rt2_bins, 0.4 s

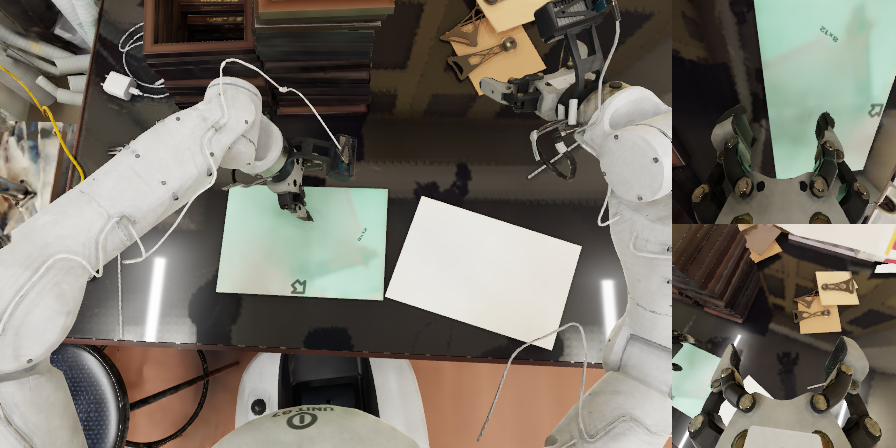R 560 -342 230, 78 23 -58, 27 -96 -2, 120. L 458 -20 35, -17 -37 -91, -98 17 11, 85. Camera 252 -47 775, 19 -2 -98, -9 -100 0

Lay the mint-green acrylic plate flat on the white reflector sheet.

0 110 119 127 119 120 134 85 123 117 115 128 128 125 75
